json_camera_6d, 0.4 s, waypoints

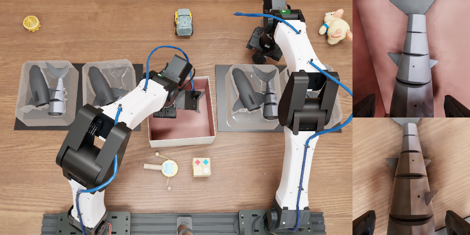R 291 -225 991, 11 8 99, 89 43 -13, 63. L -33 -50 932, -2 6 100, -4 100 -6, 63. Camera 907, 1 -31 -95
{"right": {"position": [0.291, -0.225, 0.991], "rotation": [0.434, -0.901, 0.026, 0.895, 0.427, -0.130], "gripper": 0.063}, "left": {"position": [-0.033, -0.050, 0.932], "rotation": [0.999, 0.042, 0.015, -0.041, 0.997, -0.061], "gripper": 0.063}}

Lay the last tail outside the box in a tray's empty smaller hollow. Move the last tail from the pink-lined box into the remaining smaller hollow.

{"right": {"position": [0.290, -0.220, 0.994], "rotation": [0.433, -0.901, 0.039, 0.895, 0.424, -0.136], "gripper": 0.064}, "left": {"position": [-0.033, -0.050, 0.932], "rotation": [0.999, 0.032, 0.016, -0.031, 0.998, -0.060], "gripper": 0.063}}
